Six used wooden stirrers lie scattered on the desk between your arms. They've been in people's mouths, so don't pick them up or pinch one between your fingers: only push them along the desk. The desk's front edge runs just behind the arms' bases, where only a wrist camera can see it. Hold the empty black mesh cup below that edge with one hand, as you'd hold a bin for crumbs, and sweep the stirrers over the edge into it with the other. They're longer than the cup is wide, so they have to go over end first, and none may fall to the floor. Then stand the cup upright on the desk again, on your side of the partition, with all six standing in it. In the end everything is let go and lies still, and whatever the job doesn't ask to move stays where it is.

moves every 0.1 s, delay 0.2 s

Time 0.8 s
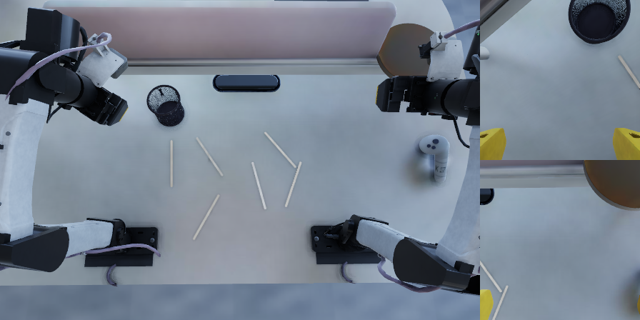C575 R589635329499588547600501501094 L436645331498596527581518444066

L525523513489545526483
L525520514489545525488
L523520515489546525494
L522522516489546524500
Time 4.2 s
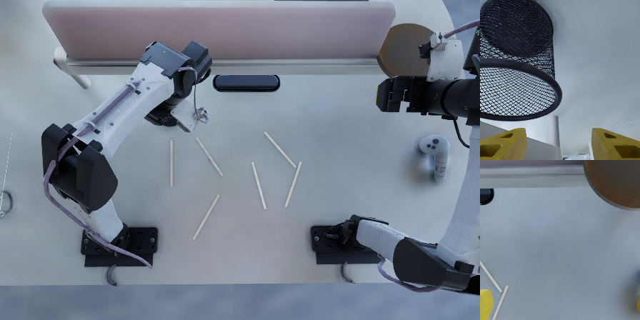C575 R589635329499588547600501501094 L451677335453587515460494408040

L502499501
L499513502
L496526502
L489534500499500500495
L483532500498500501495
L484522501498500501476
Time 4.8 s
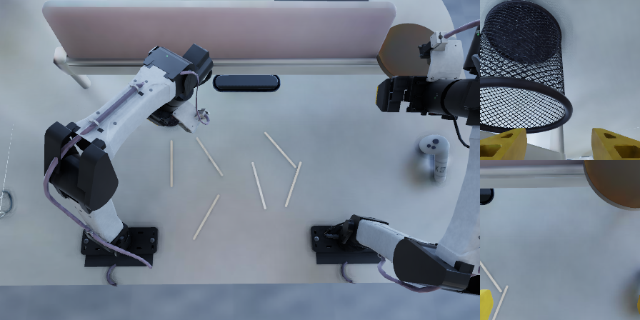C575 R589635329499588547600501501094 L452683336454587517459496409039

L485514500499500501478
L490507500499500501476
L493504498499499500485
L493501498499499499494
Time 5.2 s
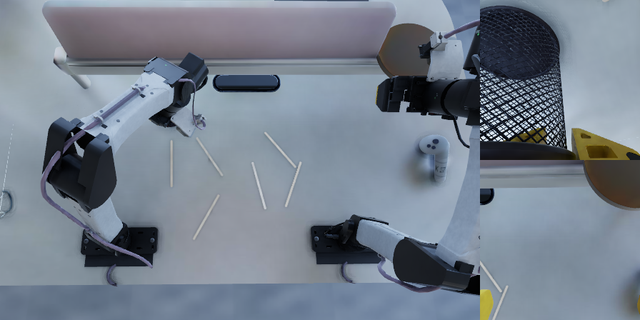C575 R589635329499588547600501501094 L448690337453587517458496409007

L494501497498499500494
L495501497498499500494
L495493497
L496485498
L506468493500502499494
L519453494502505497494
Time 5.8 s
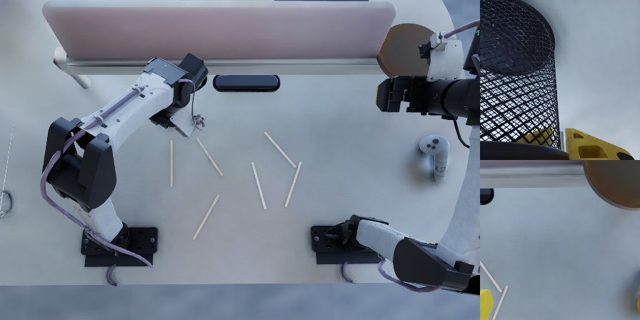C575 R589635329499588547600501501094 L447690335452586515458492410007

L542454482505514495494
L561460470506521494494
L566471454505524494494
L563477449505524494494
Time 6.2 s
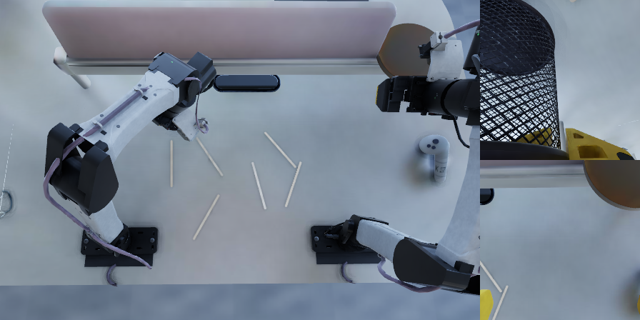C575 R589635329499588547600501501094 L457680329453586519446489417007

L555481442504523493494
L548486435503522494494
L539490429502521495494
L535492427501520494494
